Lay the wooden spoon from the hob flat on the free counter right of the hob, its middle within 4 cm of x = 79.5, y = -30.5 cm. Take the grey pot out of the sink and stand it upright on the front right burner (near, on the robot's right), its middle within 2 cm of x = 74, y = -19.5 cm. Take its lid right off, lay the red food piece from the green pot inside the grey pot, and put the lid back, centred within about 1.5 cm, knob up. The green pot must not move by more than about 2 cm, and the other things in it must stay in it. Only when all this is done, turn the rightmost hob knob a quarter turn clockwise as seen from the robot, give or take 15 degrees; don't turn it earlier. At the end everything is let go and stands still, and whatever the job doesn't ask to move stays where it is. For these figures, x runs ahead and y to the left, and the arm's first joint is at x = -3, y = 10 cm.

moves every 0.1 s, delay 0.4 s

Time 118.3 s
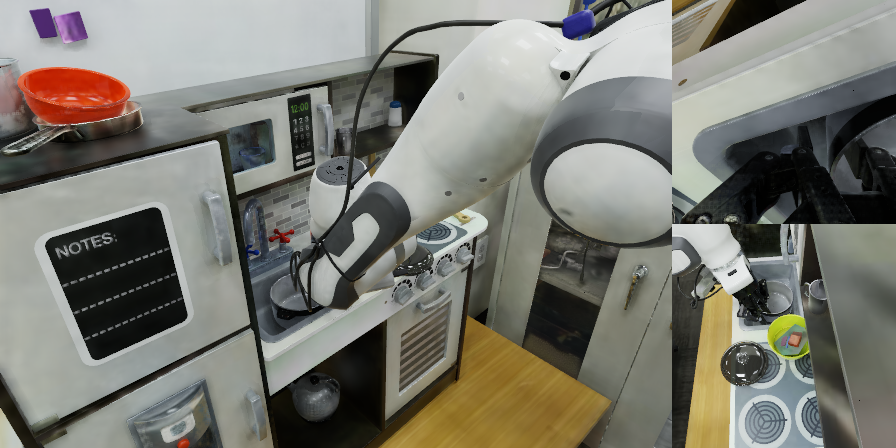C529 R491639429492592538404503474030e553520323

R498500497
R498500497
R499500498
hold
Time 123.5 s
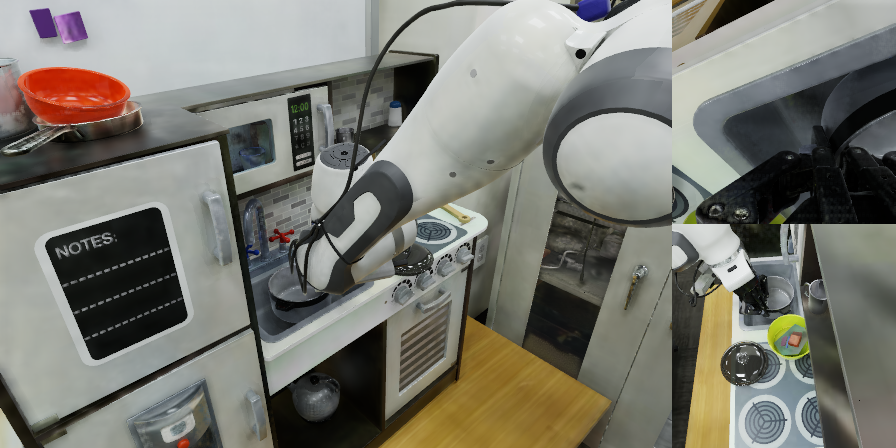C529 R490635429489593536404499473007e555518323

R502499498
R502499498
R502499498
R502499498
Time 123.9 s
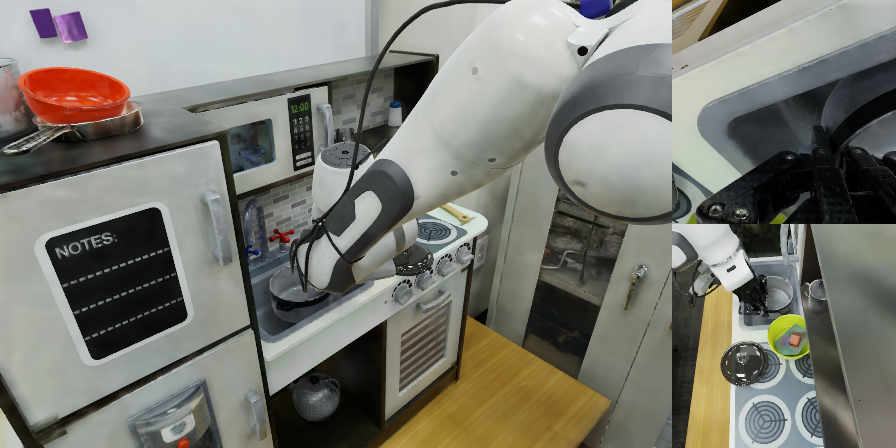C529 R491635429489593536404499473007e555517323

R502499498
R502499498
R501496498
R501493498
R501484498
R501477498
R502469498
R503463497
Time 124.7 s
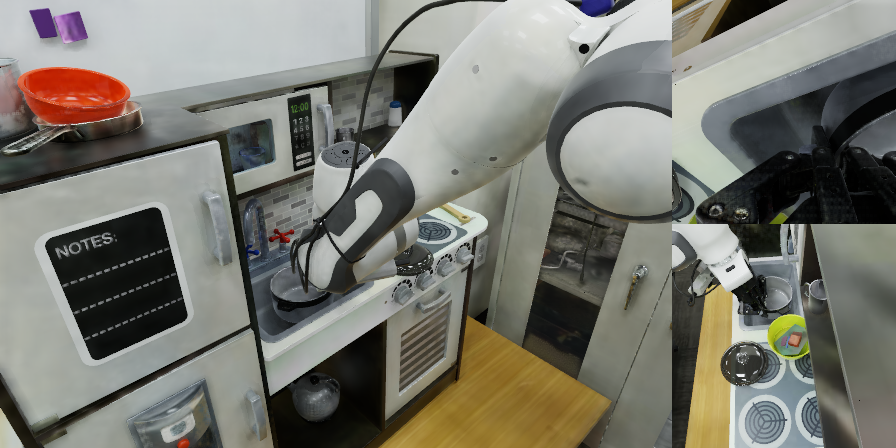C529 R491634428490593536404500473007e555516323

R506459497
R508458497
R515457500
R521457502
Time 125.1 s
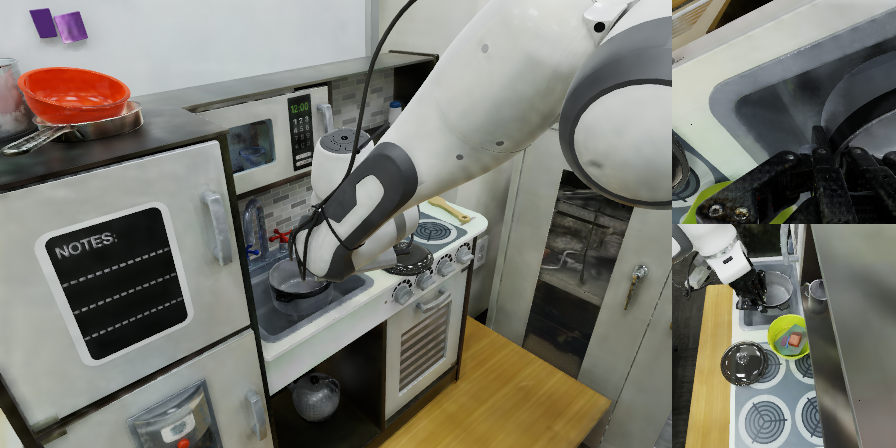C529 R491627428490593536404500473007e557512321

R532461509
R539466515
R543476521
R543486526
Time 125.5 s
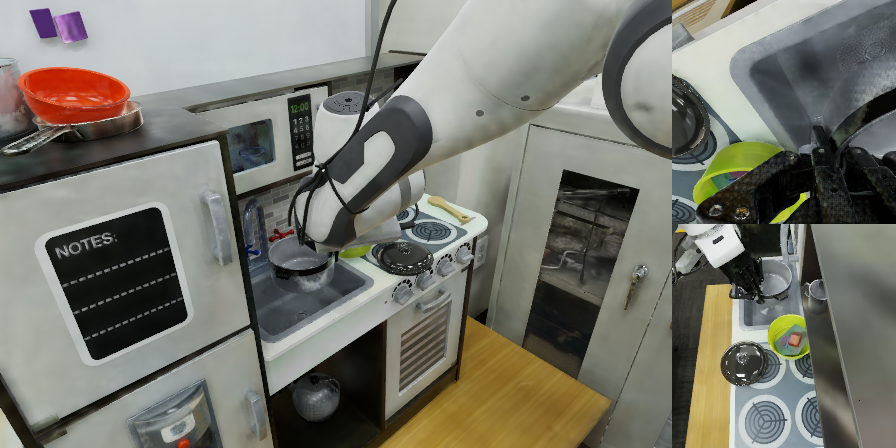C529 R494613428489593536404499473007e561504318

R535493525
R531498527
R528500528
R524501526
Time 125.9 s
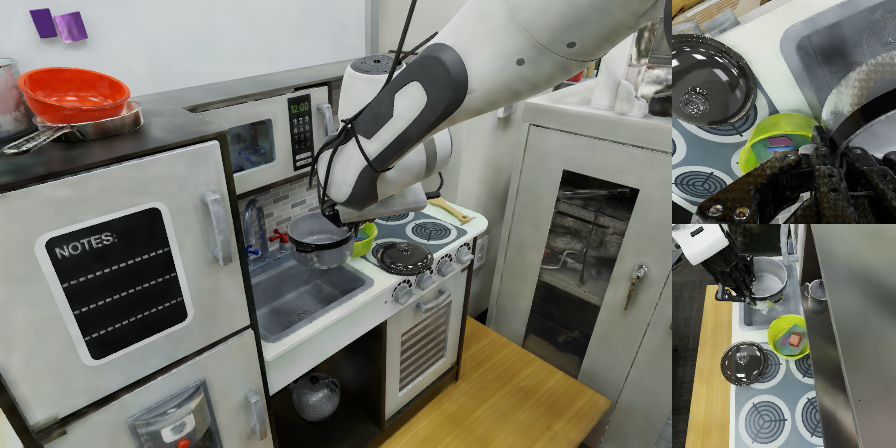C529 R506604433490593536404500473007e566498317

R525500529
R526499531
R522498531
R522497534
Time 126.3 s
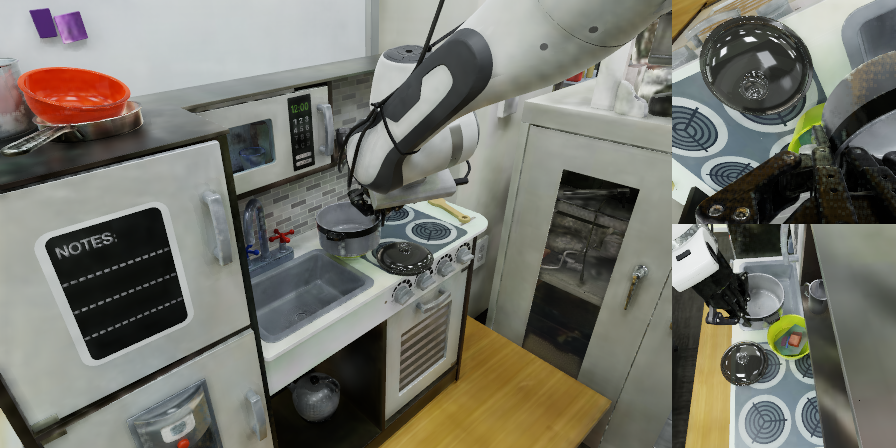C529 R518604440492593536404502473007e571497321

R522497536
R519498535
R521499537
R523501539
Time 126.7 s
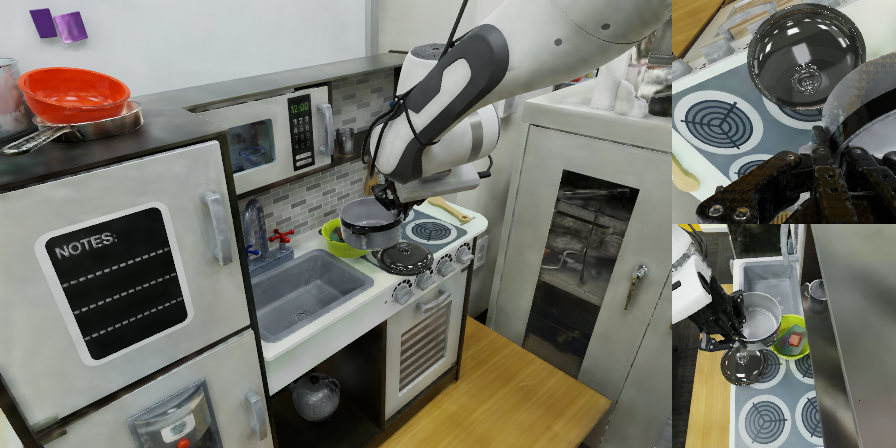C529 R529605446493593535404503473007e575497324

R520503537
R522505540
R523506542
R520506541
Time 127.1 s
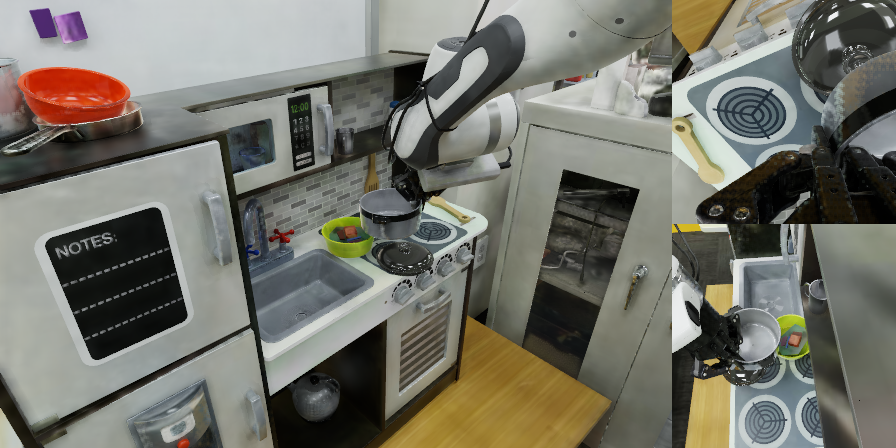C529 R539603453492593536404502473007e579497328

R522508543
R524509544
R518509540
R517515539
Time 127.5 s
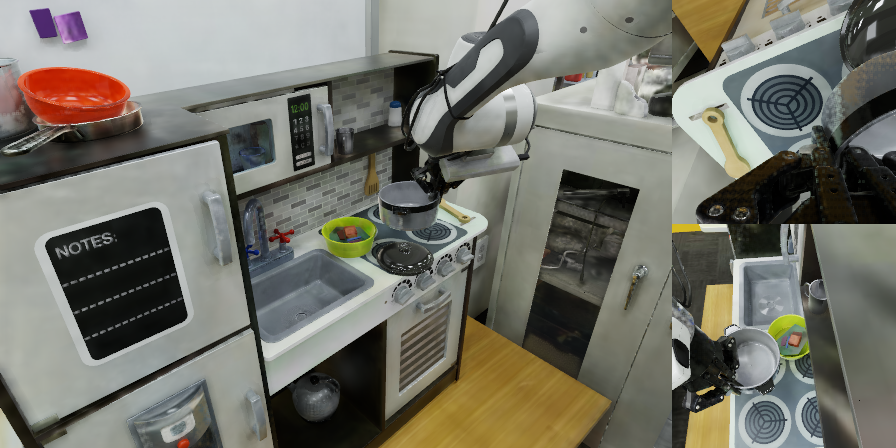C529 R549603460492593535404502473007e582499332

R515521538
R510530535
R506535531
R501531527
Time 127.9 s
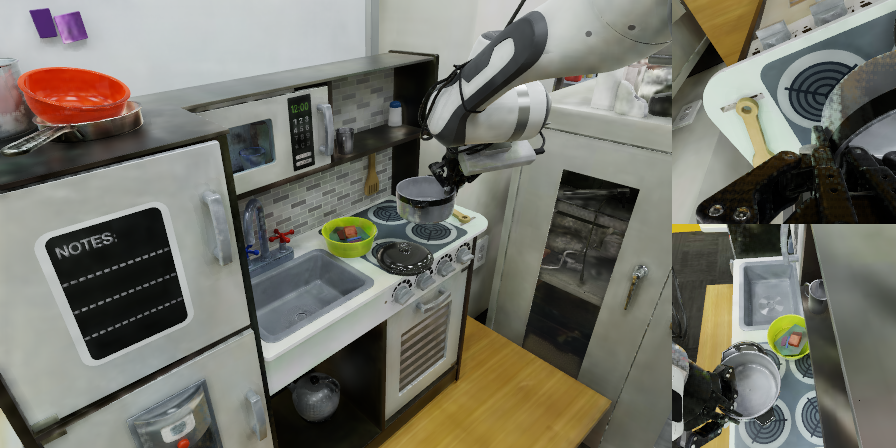C529 R558604468492593535404502473007e586502337

R498528525
R497523524502500502493
R497520523503500503493
R497518523503500503493
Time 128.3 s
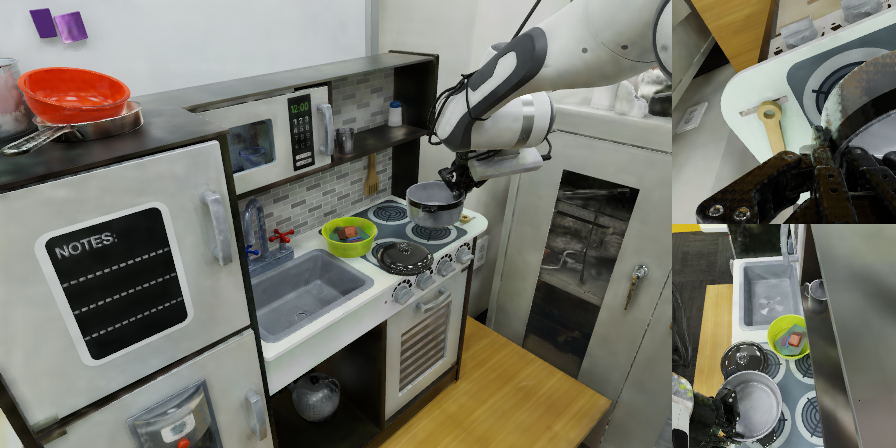C529 R563611472492594534404502472007e587507341

R497513521503501503493
R497512520503501503493
R497512520503501503493
R497513520503501503493
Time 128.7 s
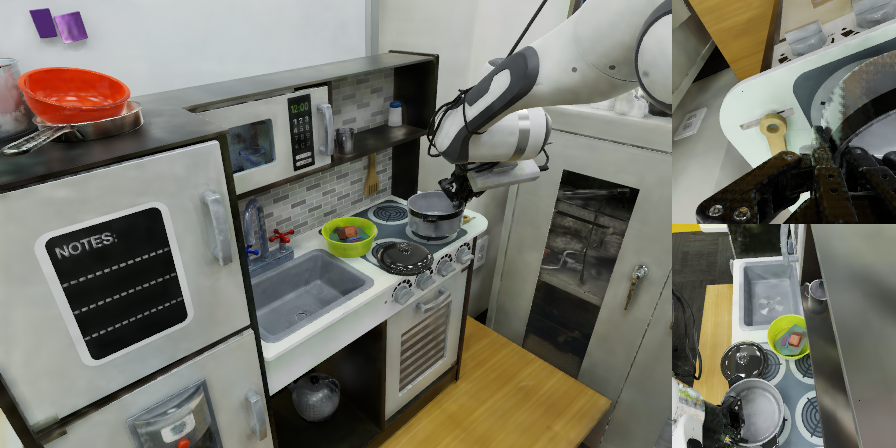C529 R564616473492594533404502472007e587511344

R498513520503501503493
R498513520503501503493
R497512519503500503493
R497510518503500503493
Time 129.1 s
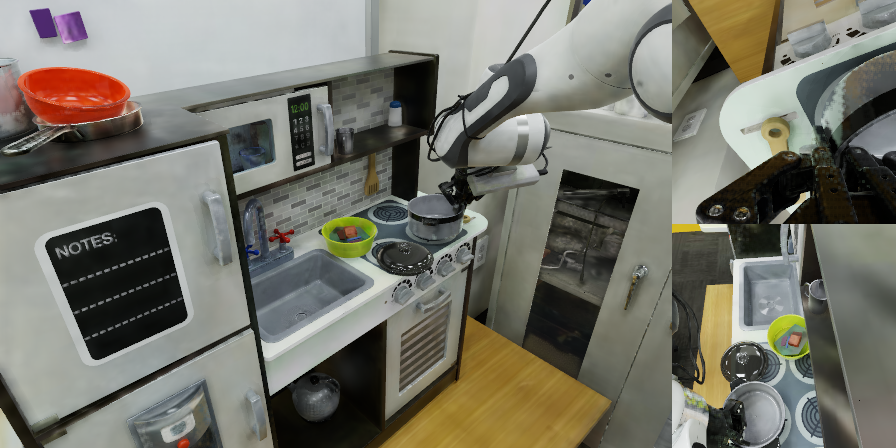C529 R564618474492594533404502472007e587513345

R496508518503500503493
R496507517503501503493
R496506517503501503493
R496506517503501503493
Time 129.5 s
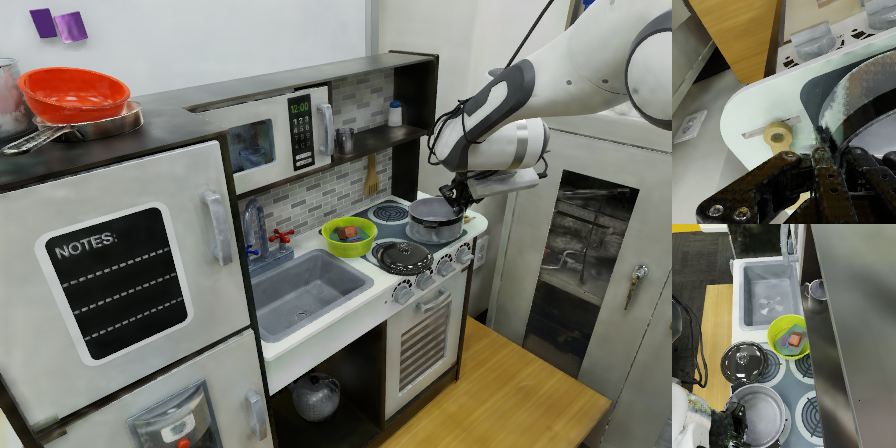C529 R565620475493594533404502472007e587514346

R496506517503501503493
R496506517503501503493
R496506516503501503493
R496507516503501503493
R497506515503501503493
R497504514502500502493
R496501513502500502493
R496501512
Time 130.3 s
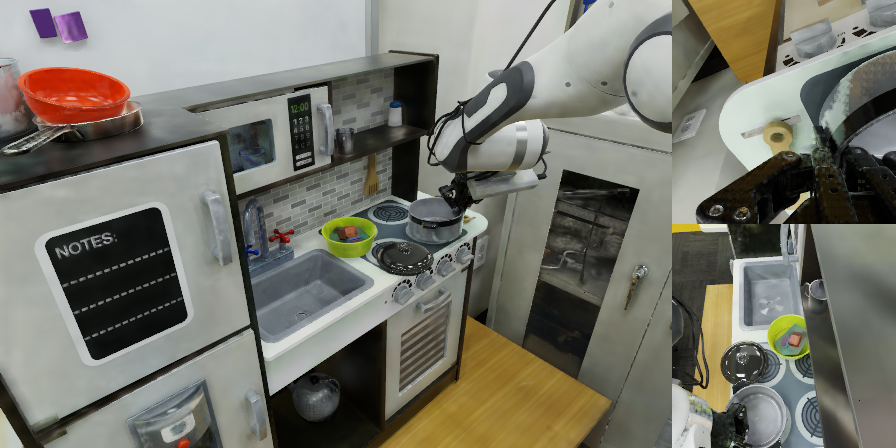C529 R565621476492594534404502472007e587515346

R496501512
R497501511
R497501511
R497501511
